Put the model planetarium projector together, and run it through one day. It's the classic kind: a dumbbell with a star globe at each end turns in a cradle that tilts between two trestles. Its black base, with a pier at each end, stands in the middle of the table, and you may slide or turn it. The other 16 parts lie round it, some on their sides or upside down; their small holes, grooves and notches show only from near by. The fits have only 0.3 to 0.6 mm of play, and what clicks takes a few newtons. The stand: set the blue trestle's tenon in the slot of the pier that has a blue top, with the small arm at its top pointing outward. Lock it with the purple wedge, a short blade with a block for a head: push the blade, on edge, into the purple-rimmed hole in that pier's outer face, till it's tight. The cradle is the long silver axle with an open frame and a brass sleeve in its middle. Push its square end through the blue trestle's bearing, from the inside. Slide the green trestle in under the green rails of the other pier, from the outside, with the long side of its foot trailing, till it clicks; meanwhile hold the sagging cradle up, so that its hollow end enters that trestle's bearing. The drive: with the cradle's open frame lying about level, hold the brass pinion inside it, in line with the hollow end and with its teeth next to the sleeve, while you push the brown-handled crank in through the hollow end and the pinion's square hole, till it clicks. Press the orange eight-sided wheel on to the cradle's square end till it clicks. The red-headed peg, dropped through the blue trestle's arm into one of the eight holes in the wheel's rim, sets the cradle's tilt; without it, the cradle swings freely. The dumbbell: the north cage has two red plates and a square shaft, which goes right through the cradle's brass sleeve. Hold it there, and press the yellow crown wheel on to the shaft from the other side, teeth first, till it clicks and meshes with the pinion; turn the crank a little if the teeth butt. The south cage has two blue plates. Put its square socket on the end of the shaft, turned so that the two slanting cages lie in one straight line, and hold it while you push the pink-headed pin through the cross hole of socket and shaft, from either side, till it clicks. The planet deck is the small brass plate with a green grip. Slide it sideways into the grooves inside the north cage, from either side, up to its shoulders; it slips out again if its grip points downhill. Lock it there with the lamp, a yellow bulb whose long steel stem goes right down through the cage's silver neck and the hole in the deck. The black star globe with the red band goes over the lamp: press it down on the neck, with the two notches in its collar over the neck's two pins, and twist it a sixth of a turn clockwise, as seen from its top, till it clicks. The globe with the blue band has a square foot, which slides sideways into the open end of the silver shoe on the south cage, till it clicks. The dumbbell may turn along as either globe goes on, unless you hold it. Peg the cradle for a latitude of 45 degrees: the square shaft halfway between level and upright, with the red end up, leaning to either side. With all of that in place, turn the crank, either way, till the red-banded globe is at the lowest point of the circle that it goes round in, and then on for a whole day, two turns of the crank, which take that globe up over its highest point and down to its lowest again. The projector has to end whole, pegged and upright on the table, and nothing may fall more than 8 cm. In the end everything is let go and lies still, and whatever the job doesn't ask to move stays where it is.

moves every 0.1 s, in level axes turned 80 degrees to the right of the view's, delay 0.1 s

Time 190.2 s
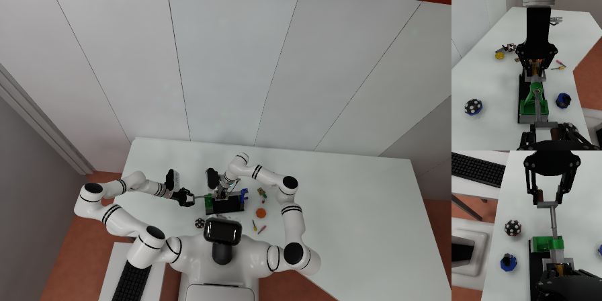C535 R501678526500597475400501507017e537594585 L501677495505576564600499494040e523575415

L500500506
L501500505
L501500506
L500500507
L500500506
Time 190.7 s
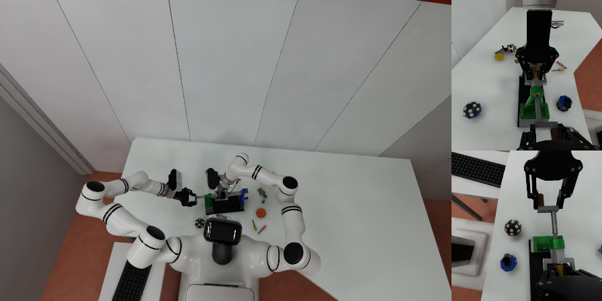C535 R501679526500597475400502507017e537594585 L502677498505576564600499494040e522575416

L500500506
L501500506
L500500505
L500500505
L500500507
